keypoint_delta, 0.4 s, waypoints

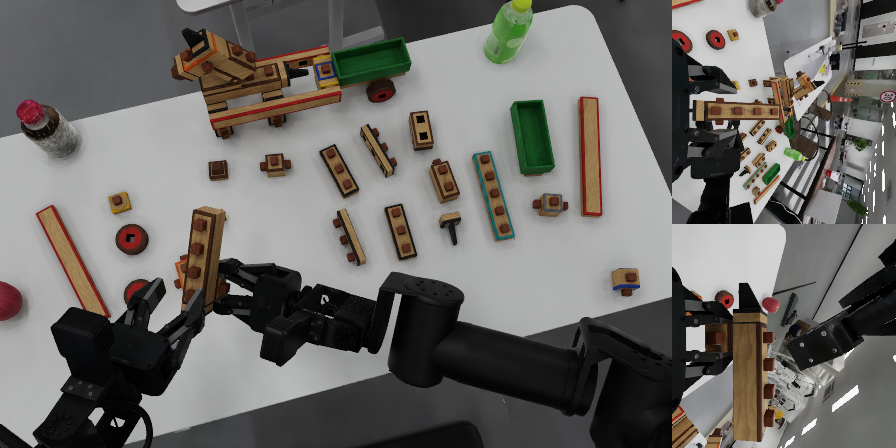R -173 862 165, -94 16 29, 18 -51 84, 31. L -195 771 130, 32 48 82, 95 -16 -28, 49. Camera 1045, 0 96 28, 100 0 0

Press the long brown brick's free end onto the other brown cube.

R500500500505484526494516473 L519531554507499497498501500
